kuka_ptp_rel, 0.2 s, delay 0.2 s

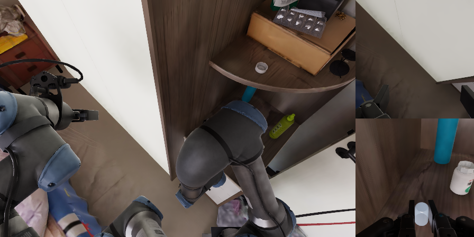R joints -49 -130 -142 41 32 46, 554 -216 49, 80 -42 -43, -46 -89 1, 19. L joints -45 -55 -111 -85 70 40, 376 291 415, 46 -1 -89, 1 -100 2, 88. Camera 73 -10 985, 46 1 -89, 1 -100 0

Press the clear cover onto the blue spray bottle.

R: PTP_REL {A1 -5.28, A2 5.39, A3 3.12, A4 -3.85, A5 3.83, A6 -5.90}
R: GRIP(0.0)
